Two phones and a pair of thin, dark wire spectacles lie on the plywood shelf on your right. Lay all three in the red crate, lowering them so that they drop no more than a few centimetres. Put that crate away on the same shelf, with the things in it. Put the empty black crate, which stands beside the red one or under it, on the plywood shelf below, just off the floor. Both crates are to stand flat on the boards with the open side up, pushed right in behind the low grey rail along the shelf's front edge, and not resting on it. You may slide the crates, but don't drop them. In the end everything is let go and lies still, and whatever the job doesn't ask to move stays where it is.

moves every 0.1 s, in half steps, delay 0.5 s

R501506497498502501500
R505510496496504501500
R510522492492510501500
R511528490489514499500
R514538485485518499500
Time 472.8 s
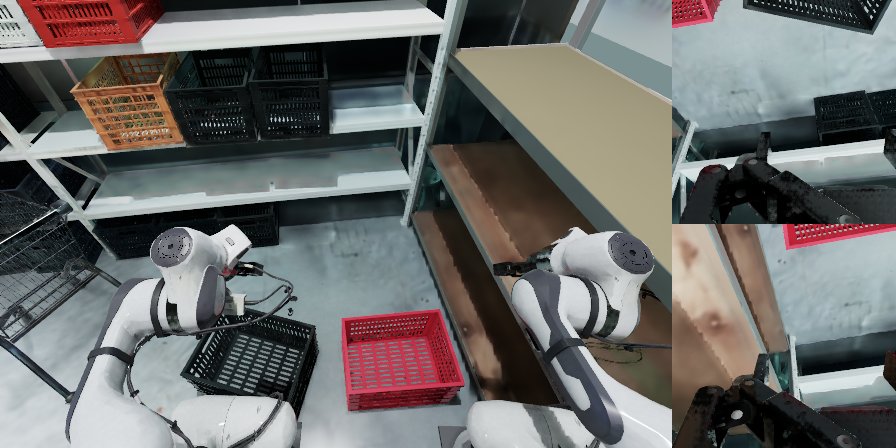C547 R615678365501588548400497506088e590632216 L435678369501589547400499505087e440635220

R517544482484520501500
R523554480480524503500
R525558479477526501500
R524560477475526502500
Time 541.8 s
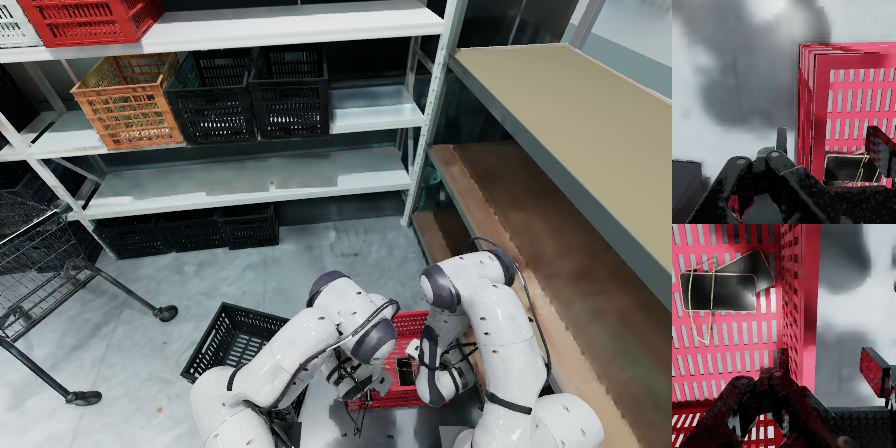C547 R579828340500600491507491401059e576664352 L524828338499600500493500600064e509661328

R496526501 L503526503
R498526501 L503528501
R498534501 L500534500
R498522501 L500520500
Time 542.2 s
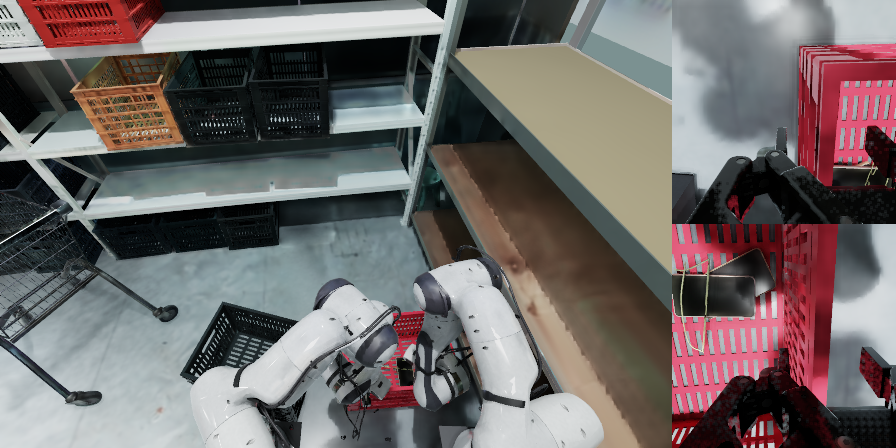C547 R579839341501600491507491401059e575674354 L523839338499600500493500600064e511670330

R497512503 L503512501
R499512503 L503512501
R498516501 L500518500
R498518501 L500518500
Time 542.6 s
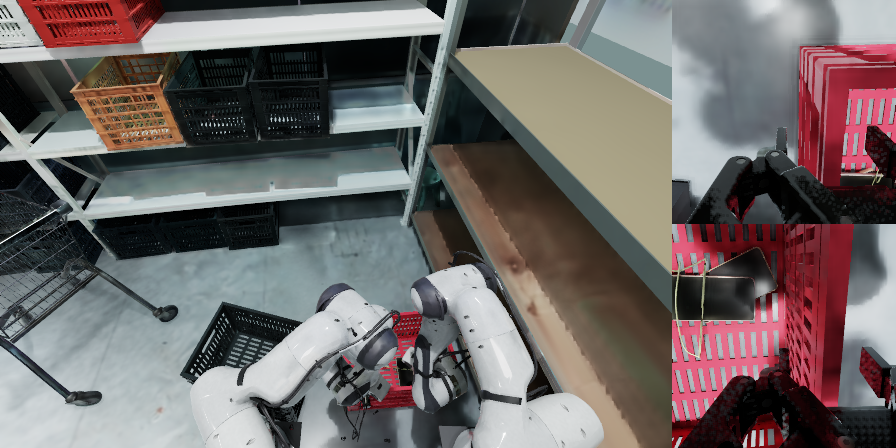C547 R579846340501600491507491401059e574681355 L523846338499600500493500600064e511677331

R498514501 L501514502
R498514501 L503514501
R498512501 L500512500
R496506501500500500460 L502508499502502499460
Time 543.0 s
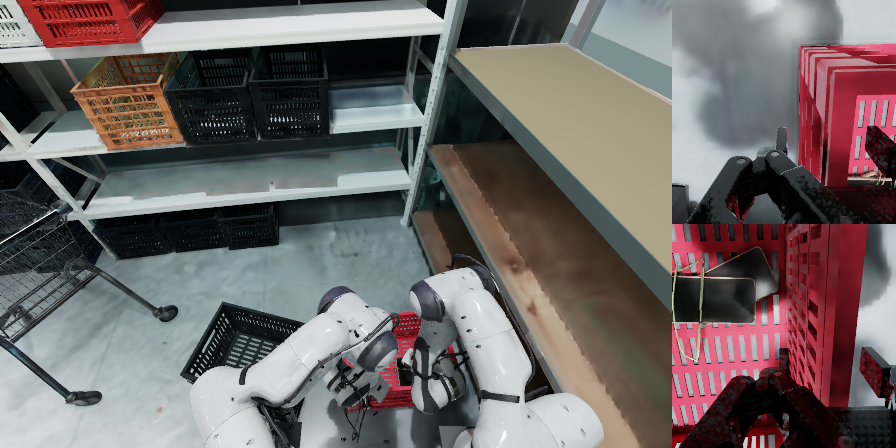C547 R579849341500600491507491401059e574684355 L523848338500600500493500600064e512680331

R498502501500500500460 L503502501502502499460
R498500501500500500460 L500500500500500500460
R500500500500500500460 L500500500500500500460
R500500500500500500463 L500500500500500500461
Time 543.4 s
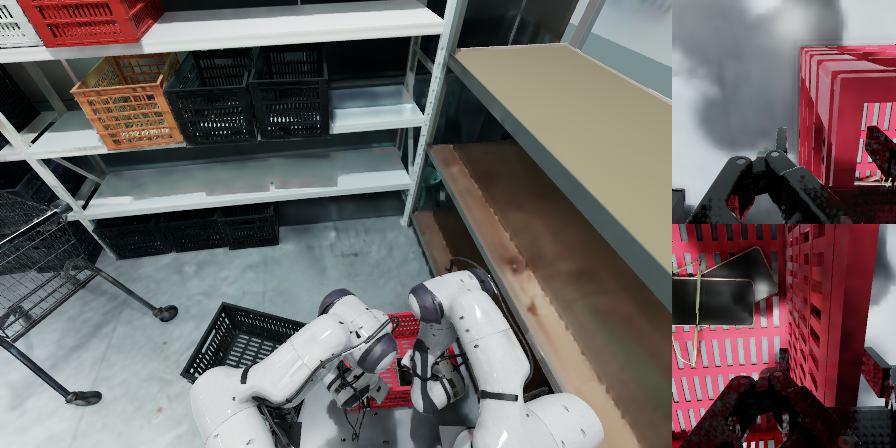C547 R579852341501600491507491401059e574687355 L523851338499600500493500600064e512683331

R500500500500500500472 L500500500500500500471
R499500503500500500481 L500500500500500500481
R499500503499500498483 L499500498500500500486
R499500503499500498483 L501500497500500500486
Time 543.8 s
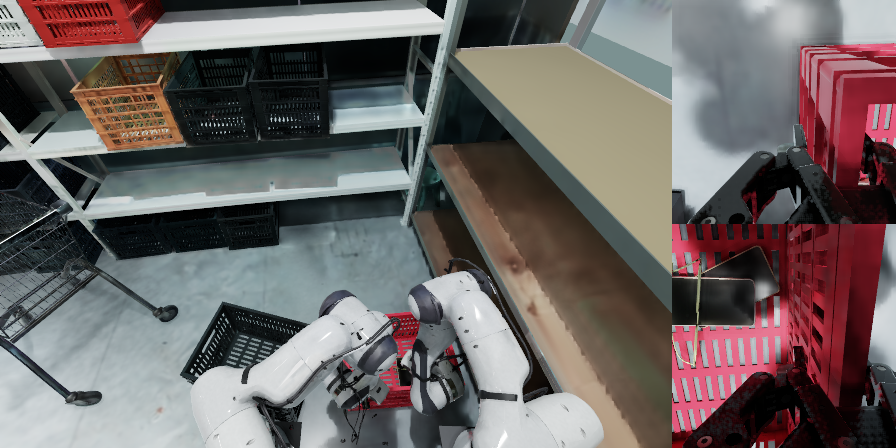C547 R579852341501600491507491401033e574688355 L523852338500600500493500600034e512684331

R499500503500500500483e504496501 L501500497500500500486
Re509496501
hold
hold
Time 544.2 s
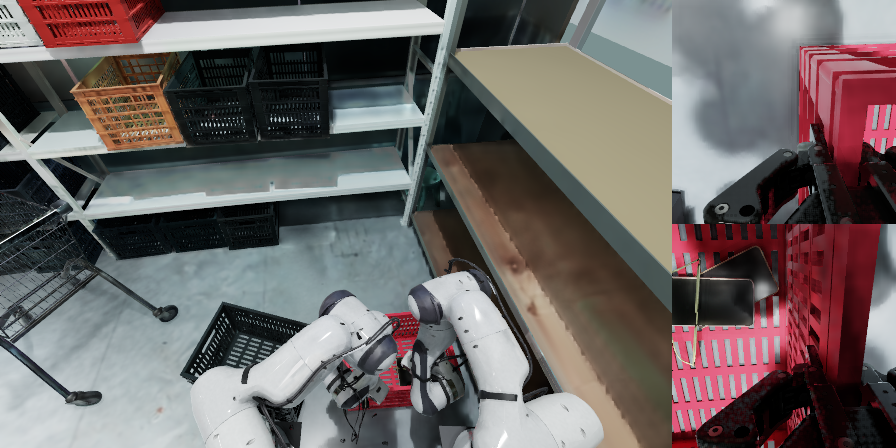C547 R579852340501600492507492401017e574688355 L523852338500600501493499600013e512684331

hold
hold
hold
hold
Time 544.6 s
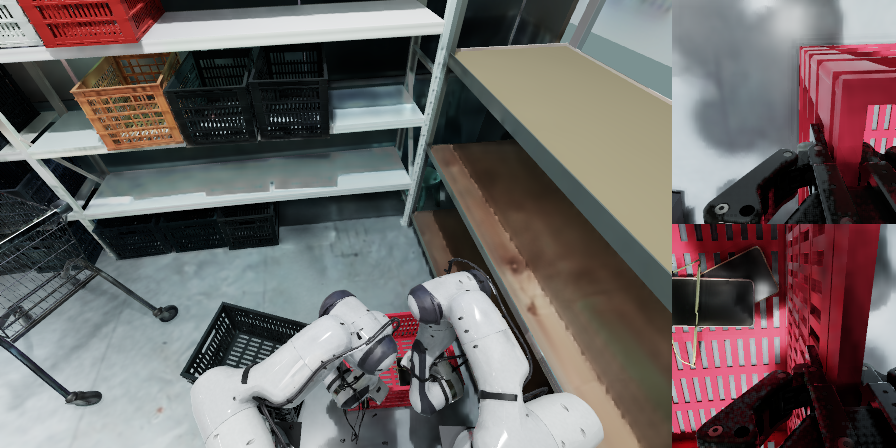C547 R579852341501600492507492401017e574688355 L523852338500600501493499600013e512684331

hold
R499496503 L500496500
R499492503 L500492500
R497482505 L499482503
R498474507 L497474505
R493464511 L494464513
R491458516500502500485 L492456520
R486446526500502500486 L486446532
R481438532502502499487 L481438542502504499483
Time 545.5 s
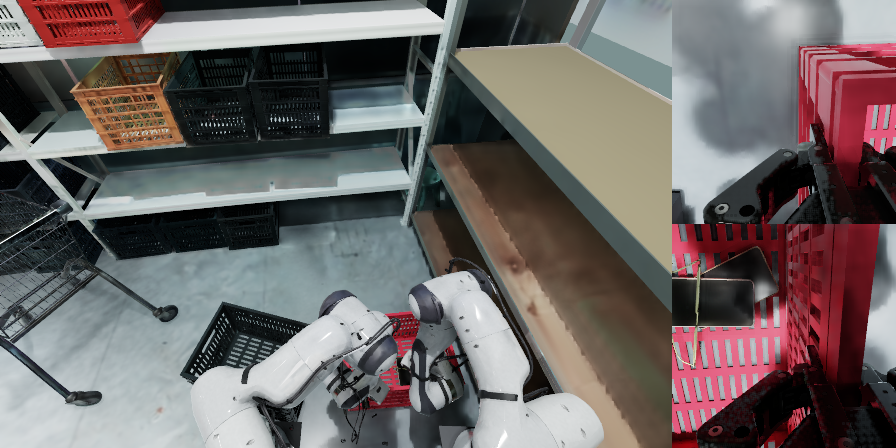C547 R579851341501600492507492401017e574686355 L524851339500600501493499600013e512683331

R472430543507502502487 L473432558502504499483
R467428547509504501490 L468432561501504497482
R462426551511504501490 L463432565499504498490
R460426558513504500490 L460430570502504499490
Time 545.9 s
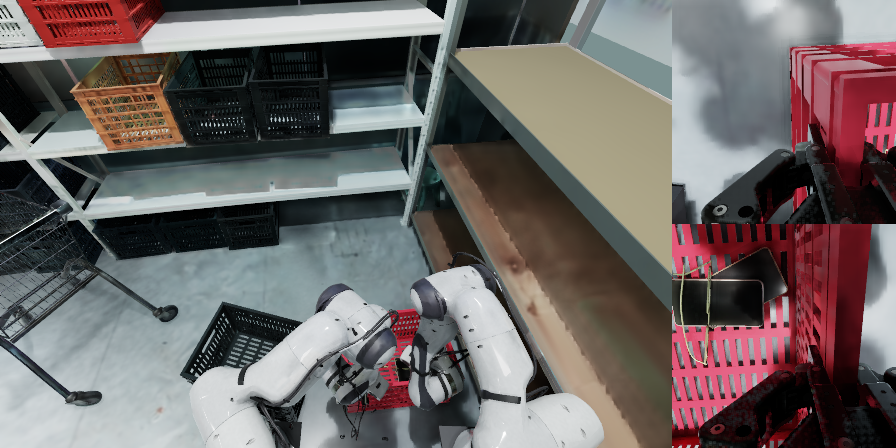C547 R578846344501600491507491401014e574680355 L522845340499600500493500600017e510677332

R461422560511504501490 L461426572502504499484
R466420556506504500490 L465424567500504500485
R475414551 L474420561500504500486
R479412549503504501490 L480416560500504500486
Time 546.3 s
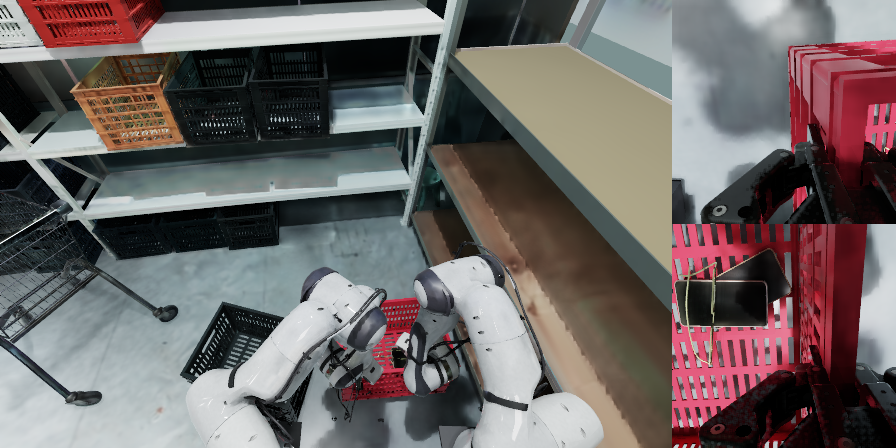C547 R571832354500600495505495400014e573664351 L516831352500600500495500600016e501662337

R488408544 L488412553
R493406542503504501490 L494410551499504498490
R499400540 L501406548
R502398537503504501490 L503402546502504499490
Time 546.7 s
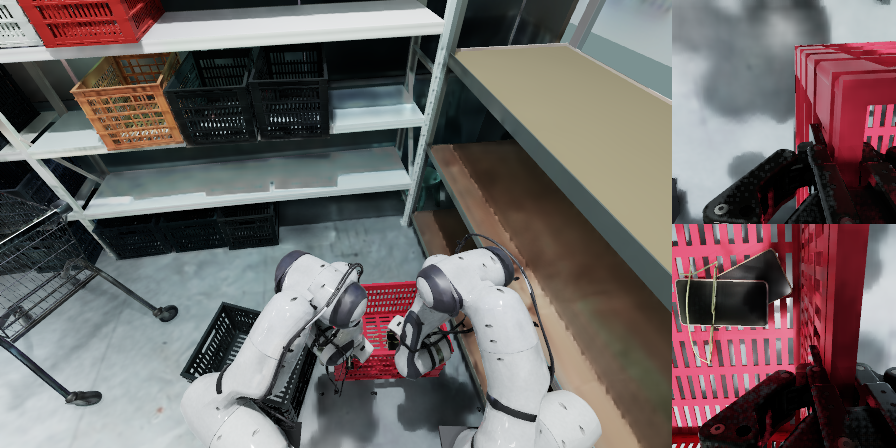C547 R564817366501600499502499400014e573648344 L509816365500600500498500600014e488648340

R504398537 L506402542
R506400536503502501490 L506404542500504500490
R504398537503502501490 L506404542
R502398537505504503490 L504404543
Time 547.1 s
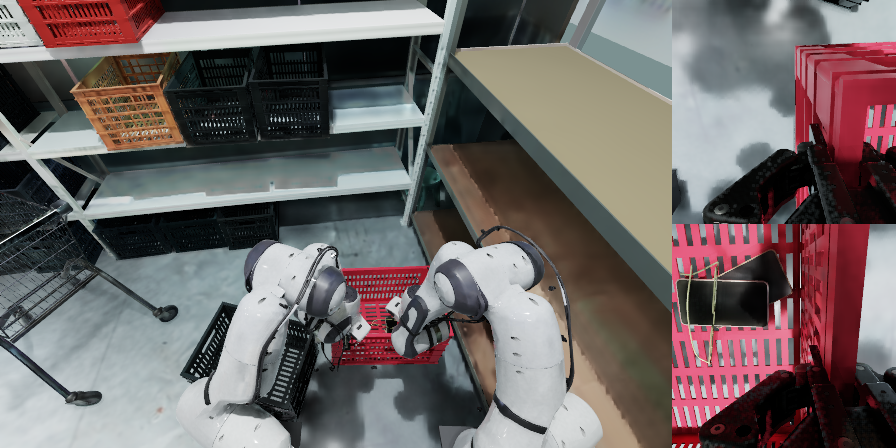C547 R563799374501600498500498400014e578633334 L507798375500600500500500600014e477634336

R503398535 L506402538499502498490
R505396534 L506402536
R504394530503502501490 L506400532499502498490
R505394528 L506398530
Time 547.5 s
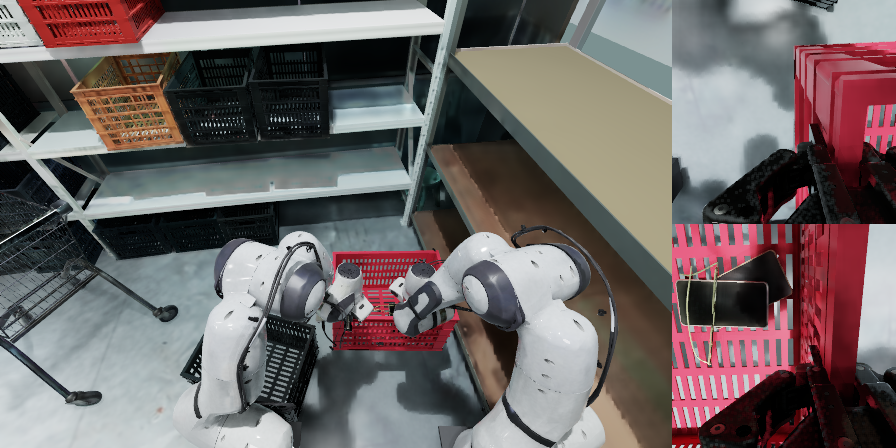C547 R564782380501600498498498400014e584622323 L509780382499600500502500600014e469624328

R506394523 L506400523
R505394521 L507398521502502499490
R506392519503502501490 L506398519
R506390519 L506396519
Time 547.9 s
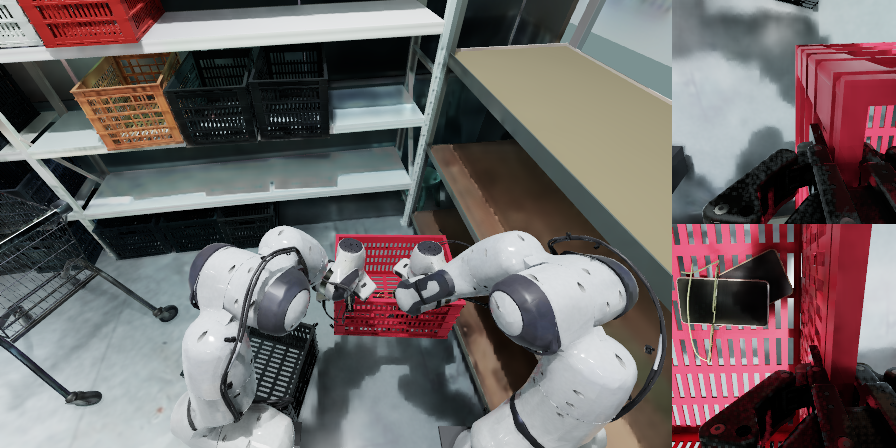C547 R566759387501600499496499400014e589612308 L511758390500600500504500600014e462616317

R506390519 L508396516
R506392519 L506398517
R506392519 L506398517499502498490
R506392519504502501490 L508398518
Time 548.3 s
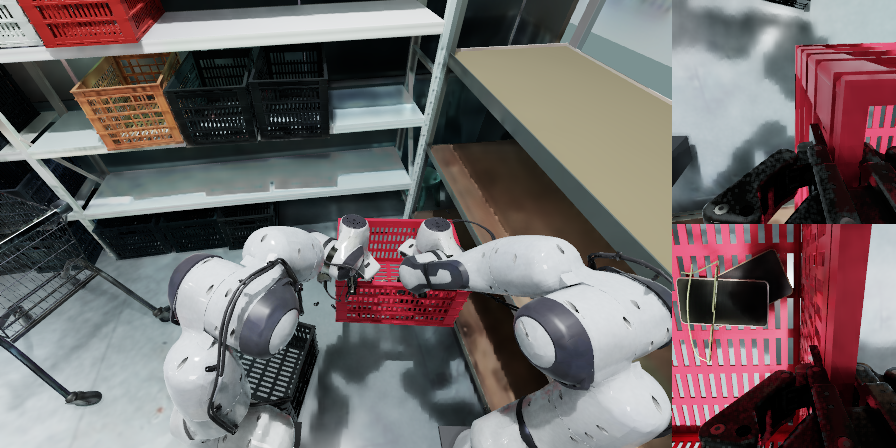C547 R568739390501600498495498400014e592608295 L513738393499600500505500600014e459611307

R506390519 L508396518
R507390521 L508396516500502500490
R508392518503502501490 L508398516
R510396518504504501490 L510402518502504499490
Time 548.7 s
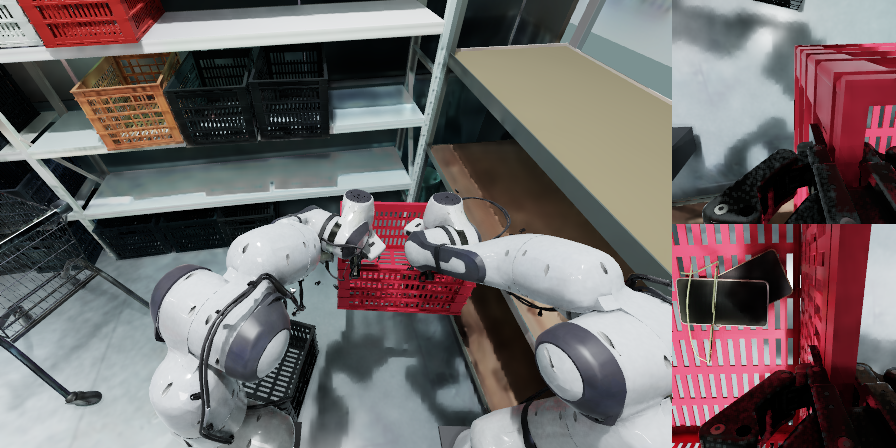C547 R570721392501600498494498400014e594606286 L515720395500600500505500600014e458609301

R513410508504508501490 L515416518502510499490
R517422501504512501490 L520428521501514497490
R524438490503518501490 L529444522499518498490
R527448487504522501490 L532454525500522500490
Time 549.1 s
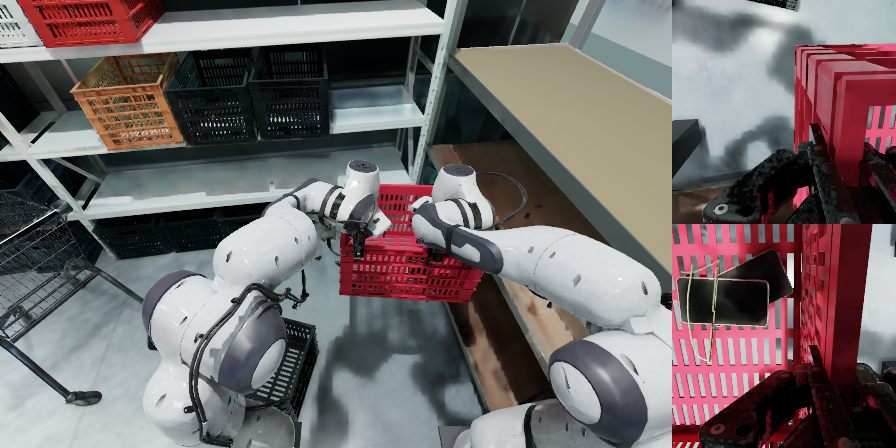C547 R572698394501600498493498400014e595606280 L517697399499600500507500600014e457608298

R532466475504528501490 L542470526500528500490
R532476468506532500490 L547480526500532500490
R533486461506534500490 L555492526500536500490
R534488463506534500490 L557494525502536499490
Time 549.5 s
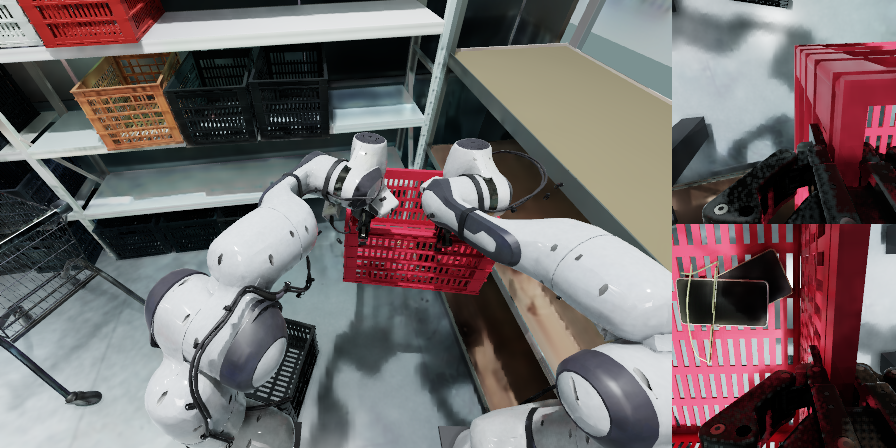C547 R576683392501600498484498401014e596606275 L522682401500600500516500599014e458609300

R532488464506534500490 L560492522502534499490
R531488466504534499490e488510451 L560492520502534499490
R528488470504534499490e485510455 L561492519500534500490
R526490472506532498490 L561494519500532500490
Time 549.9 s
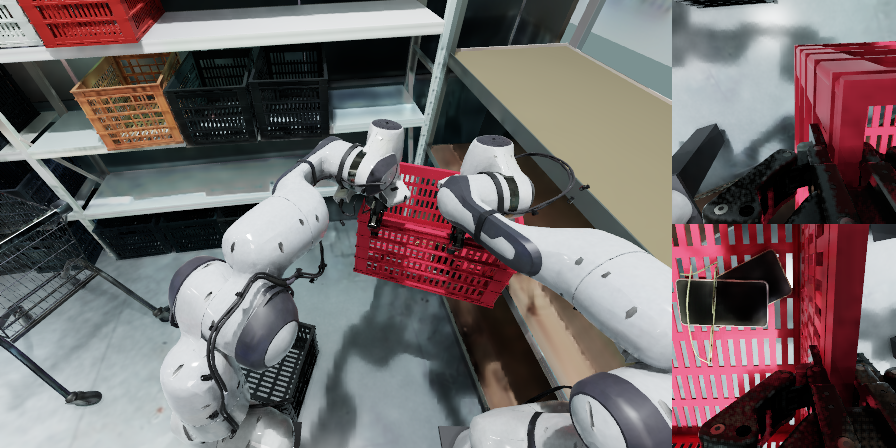C547 R583680384500600498462498408014e597606267 L533679405500600500538501592014e462612309

R525494475506528500490 L560498516500530500490
R525496479506526500490 L556500511502526499490
R516494492506516500490 L533498510502514499490
R513494500506512498490 L523496511502512499490
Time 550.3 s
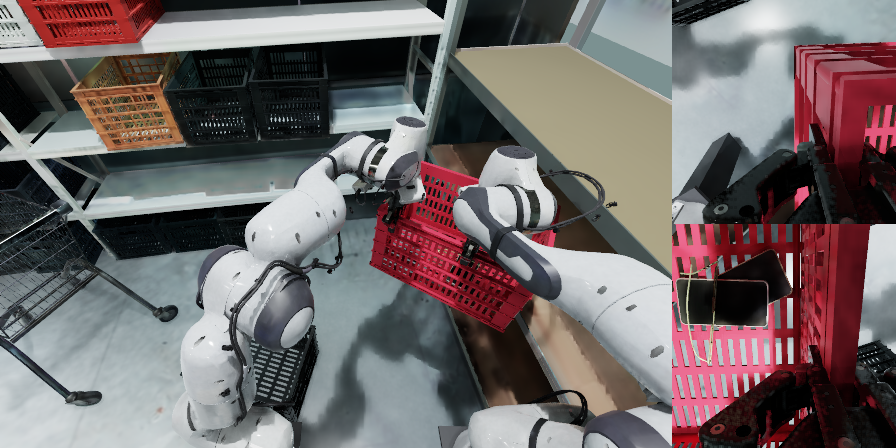C547 R590680375500600497439498421014e596608256 L547680408500600500561500580014e469617317

R511496501506512498490 L522498509499512498490
R516498497506512498490 L528502507499512498490
R514496497506508498490 L523500507499510498490
R509496508506504498490 L510498509
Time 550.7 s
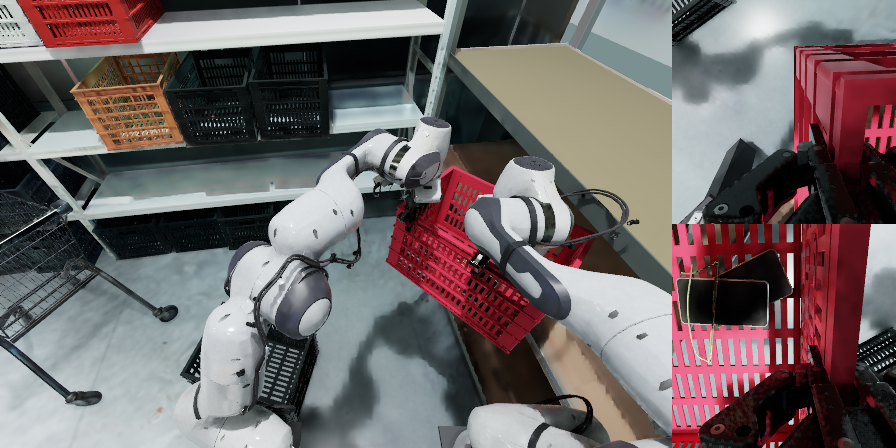C547 R595682368500600497426498433014e594610250 L559681409499600500574500568014e475624324

R508500510506502498490 L503500508
R510506511 L503506508
R510504511506502498490 L504506507
R510502511 L504504507
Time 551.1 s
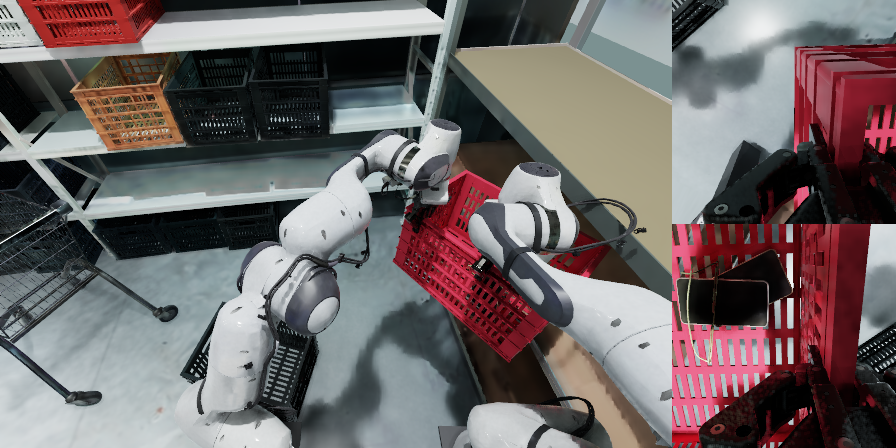C547 R597683365500600497421498439014e593611248 L564683410499600500579501561014e479627327

R510500511 L504502507
R508498510 L502500506
R505494509 L500498506
R503492508 L497496505
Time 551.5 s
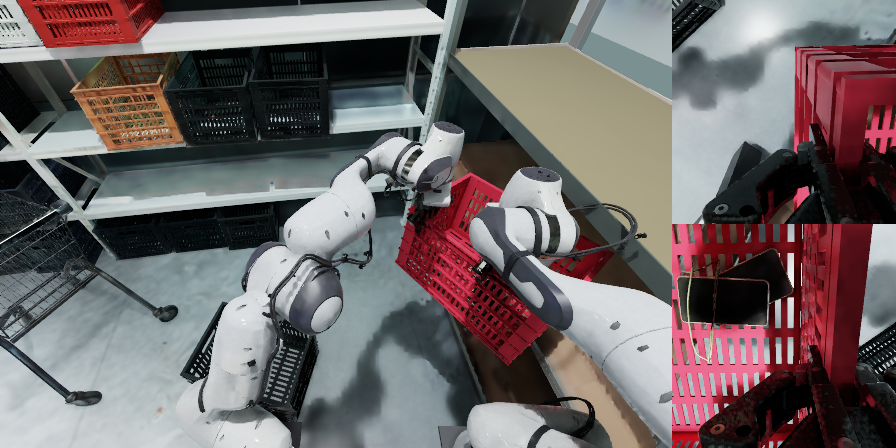C547 R597686365500600497420498439014e593611247 L566686410499600500579501561014e480629328

R503492508 L497496505
R503492508 L497496505
R503492508 L497496505
R503492508 L497496505
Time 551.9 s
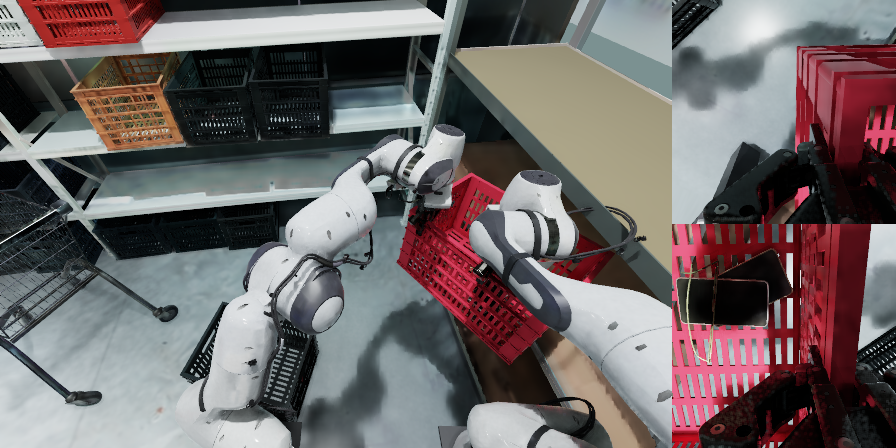C547 R598687366500600498420499440014e593611247 L566687410499600500579501561013e480629328

R501494504 L497496503
R501496502 L496498501
hold
hold
hold
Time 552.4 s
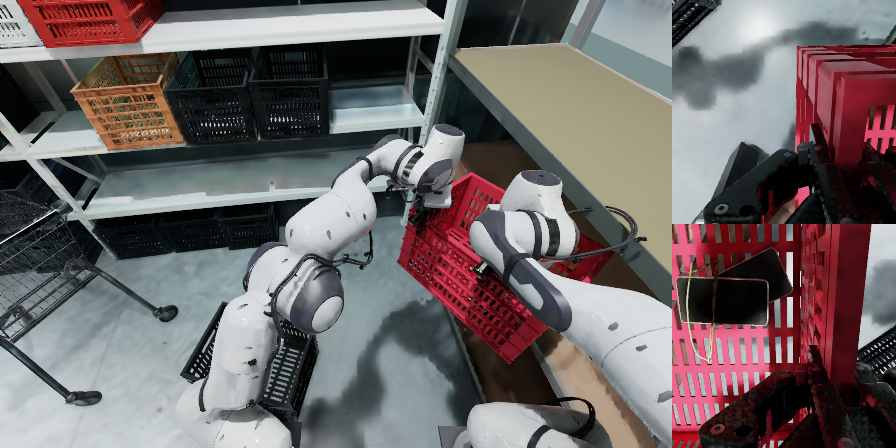C547 R599687366500600499420500440014e593611247 L566686410500600500579500561014e480629328

L498500501500502500539
L498500501500502500539
L498500501500500500538
R497504499500500500486 L502502499500500500528
R497504499500500500486 L504502499500500500518
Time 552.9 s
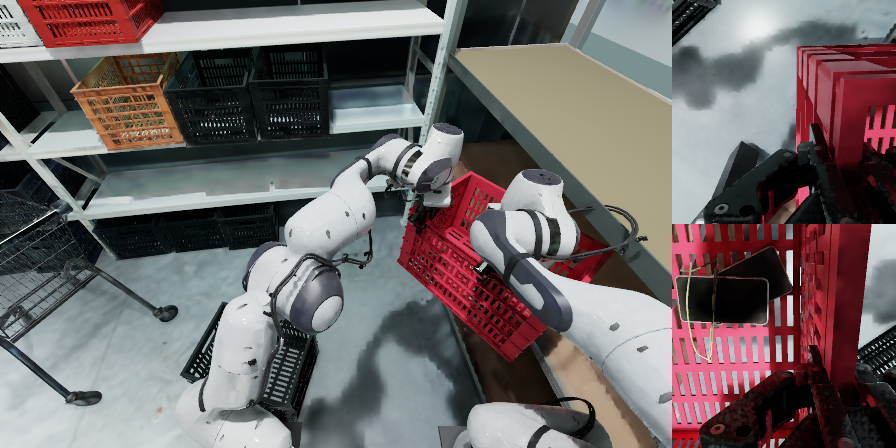C547 R599686367500600500420500440014e593611247 L566686411500600500579500561014e480629328

R497504499500500500486 L503500501500500500508
hold
hold
hold
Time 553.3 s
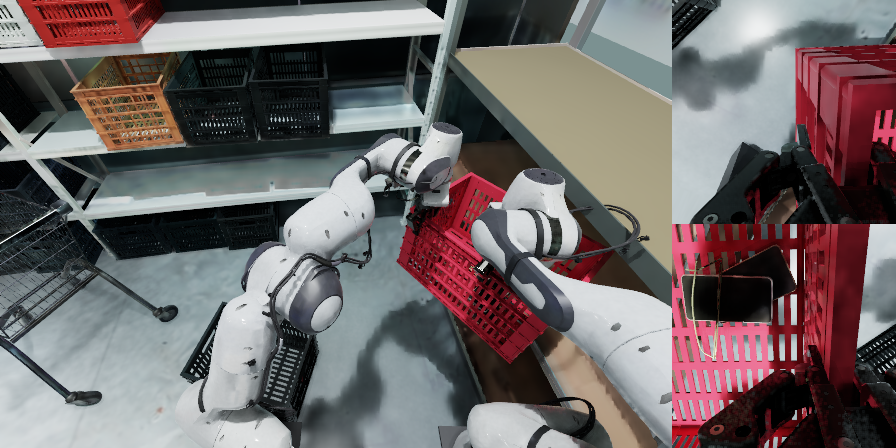C547 R599686367500600500420500440015e593611247 L566686411500600500580500560044e480629328

hold
hold
hold
hold
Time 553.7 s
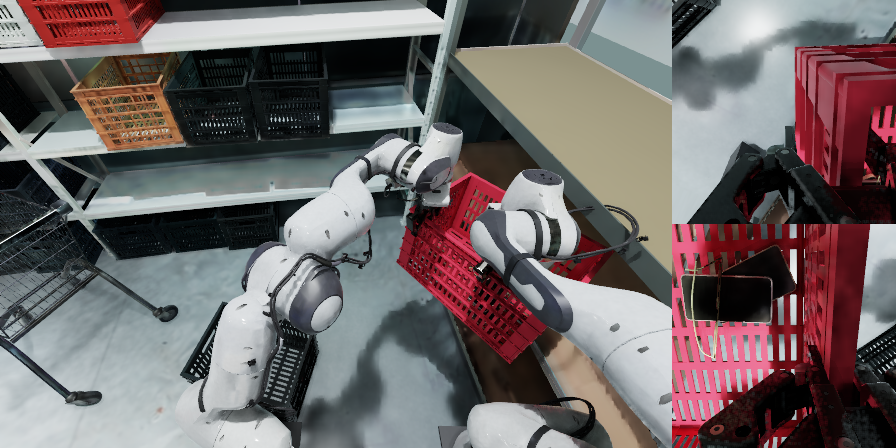C547 R599686367500600500420501440015e593611247 L566686411500600500580500560053e480629328

L500494500502500499500
L500486500503500497500
L500470500506500494500
L497462499508500493500
L492454496509500490500
L492452496511498488500
R506500500498504501490 L479454494511498488500
R512500498498508501490 L470458493509498490500
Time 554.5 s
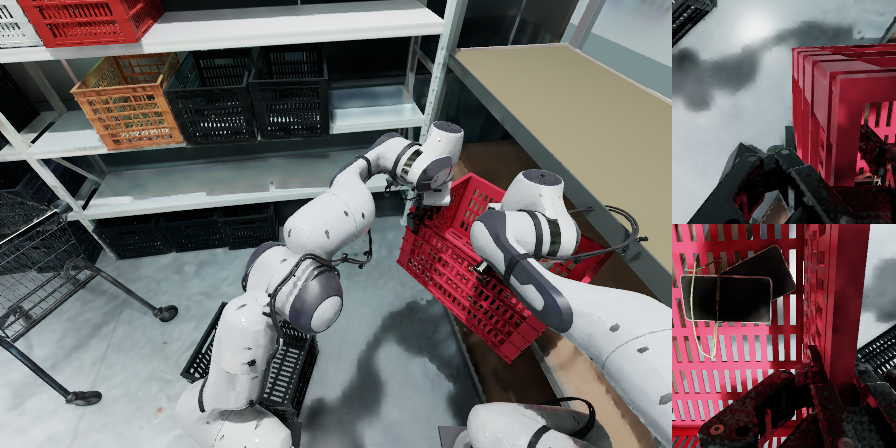C547 R599686367500600500420500440015e593611247 L566683411502600503580497560053e479627327

R525498498500514500490 L459468493506496494500
R531498498499520498490 L453476493503494495500
R542496500499530498490 L442490492499494498506
R549496500499534498490 L436498492499494498506
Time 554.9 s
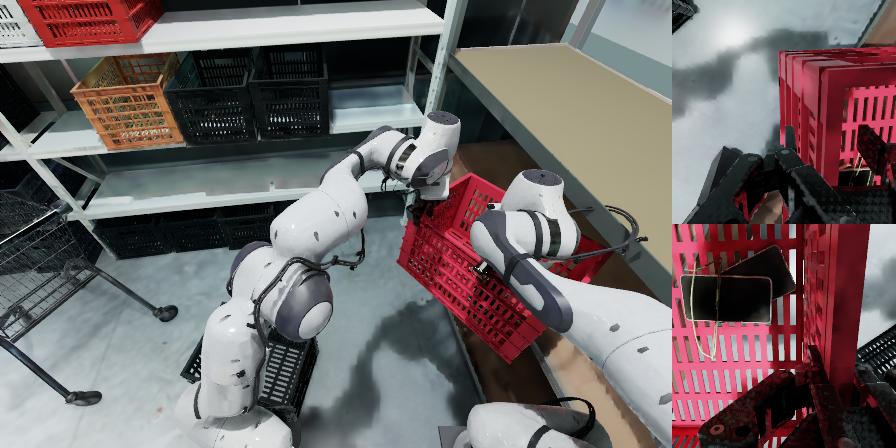C547 R599686367500600500420500441015e593611247 L564672411509599511579486560053e474621321

R556496502499536498490 L435506488497492499507
R556496502499536498490 L438512485497492499500
R552496504499536498490 L442520484498494501500
R551496506501538497490 L444526483500494500500
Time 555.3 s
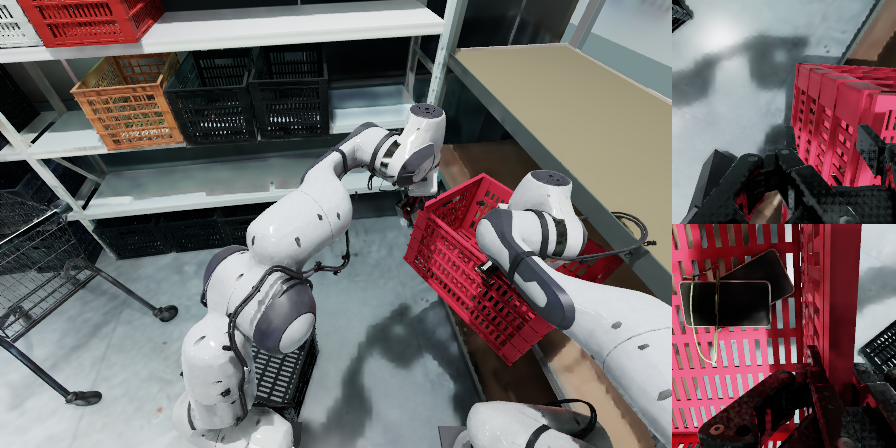C547 R604687366500600500411499454015e592611247 L555666410511598514576482563054e467614312

R531496504499522498540 L444534479497492499500
R511498501499504498540 L446540478497492499500
R497496499499498498540 L451544479498494501500
R491510492496498501540 L452546478500492500500
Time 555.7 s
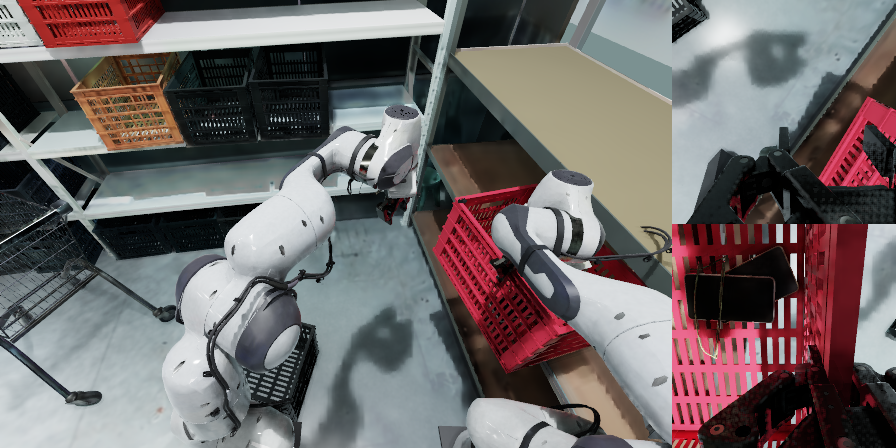C547 R615687367499600500402499480015e590611249 L541668408510599513572484567061e461610305

R494516494497498503540 L452546476499492498500
R496514495497500503540 L448546477497492499500
R499506496499500496539 L450546477498492501500
R499502492499500490530 L452544478498492501500
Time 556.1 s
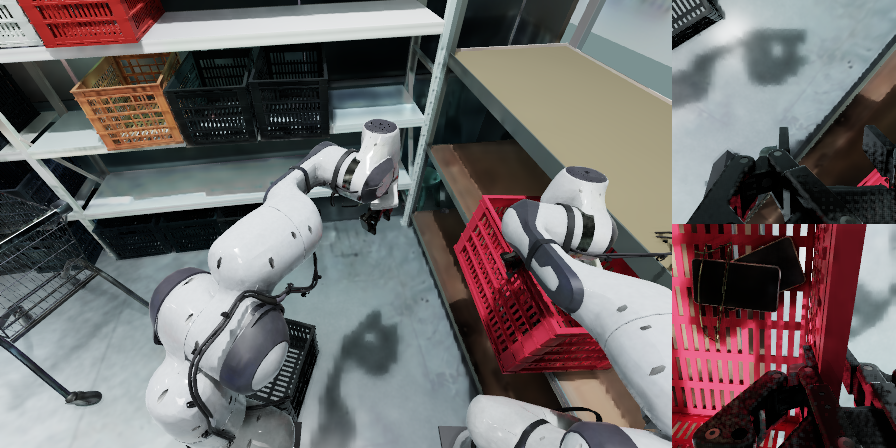C547 R620685368501600501401501490027e589610251 L531675404509599511569486571061e458608297

R501498485501500478521 L452544478500492500500
R506496481504500473513 L451546479499492498500
R513494483505500465500 L451546479499492498500
R521494487504500463500 L450546477498492501500
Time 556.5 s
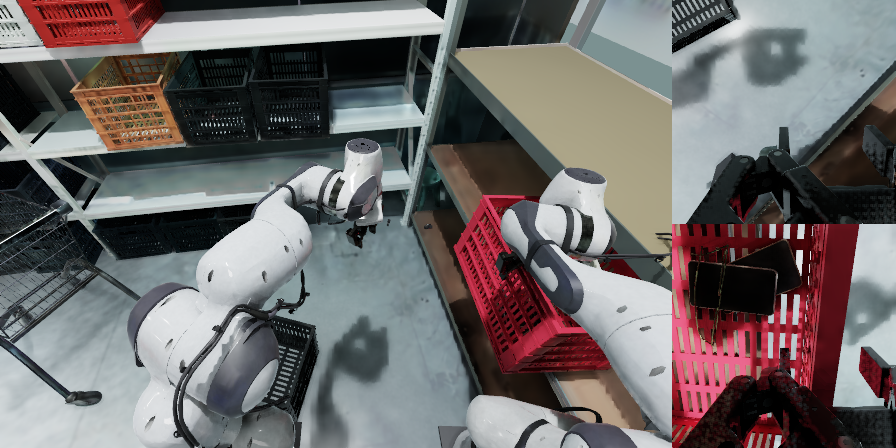C547 R619686367501600500401501490062e589610250 L521684400507599510565487575061e455606290

R530494494504500461500 L450544477498494501500
R535492497502502463500 L451544479498494501500
R542492500504502461500 L449546479500492500500
R543492502504500461500 L450546477500492500500
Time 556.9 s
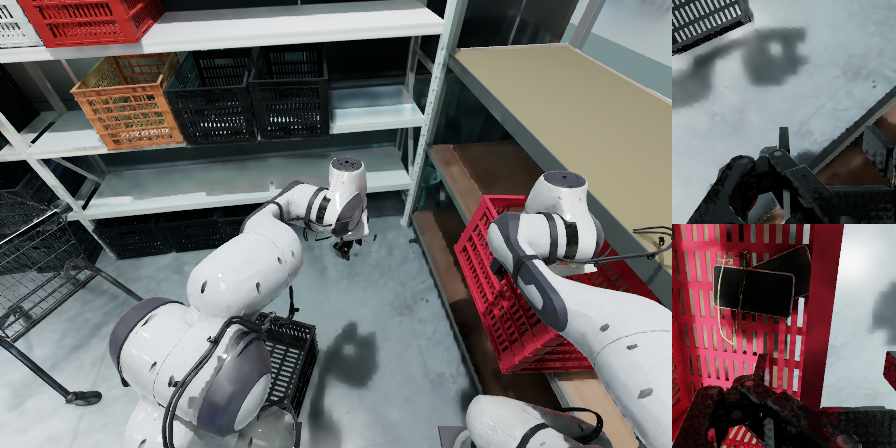C547 R620684365517599502402517489088e585612246 L511693396506599509560489579061e453606285

R547496503504500461500 L452546476499492498500
R551498502504500461500 L451546479497492499500
R562502502504500461500 L451546481
R565502504504500463500 L451546481498496501500
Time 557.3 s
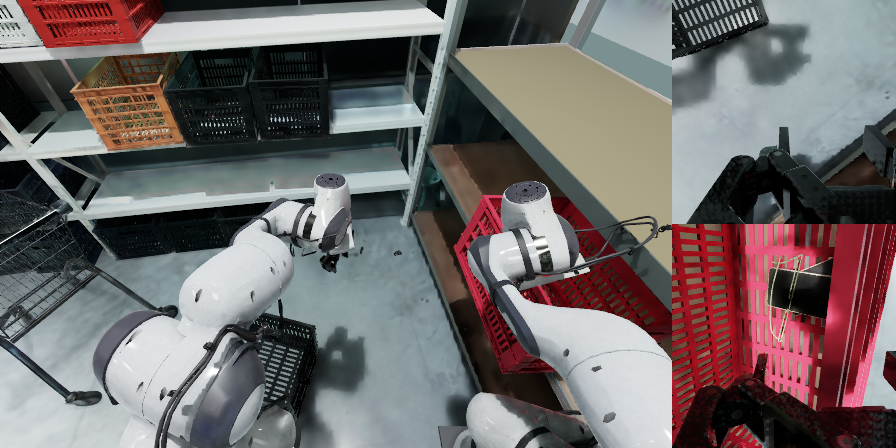C547 R627682365547588505412547491088e579615242 L500704391504600508555491583061e451606280

R565500504504502467500 L451548481
R500500500500500500500 L500500500
R500500500500500500500 L500500500
R489492498 L501498496
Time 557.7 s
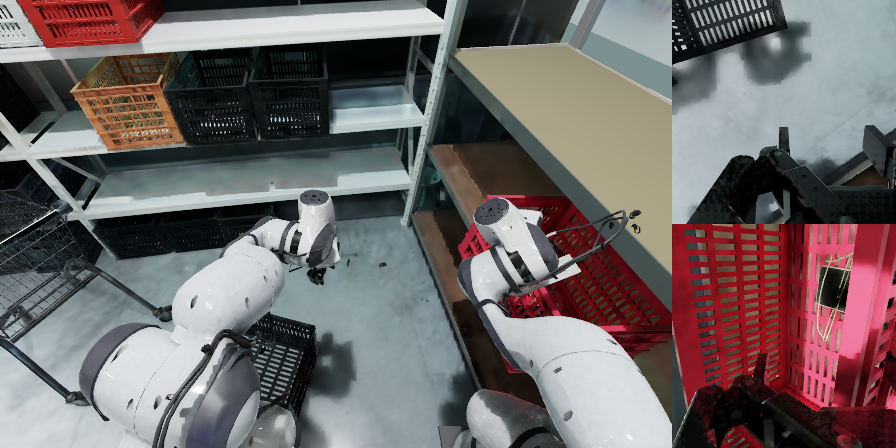C547 R637680366570571508429570492088e573617243 L490714387504600506551493586061e450606277

R509496495 L480518492
R503510497 L496502501
hold
hold
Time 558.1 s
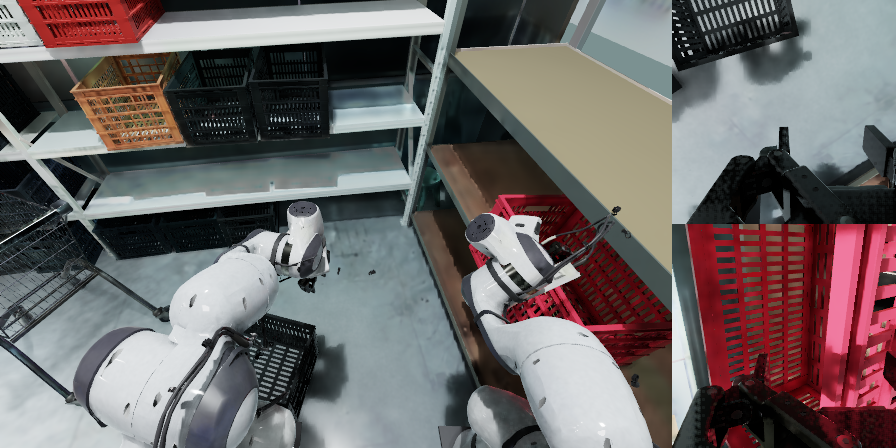C547 R642680366576565509436576494088e569617244 L486717386504600506550493586061e449606277

hold
hold
hold
hold
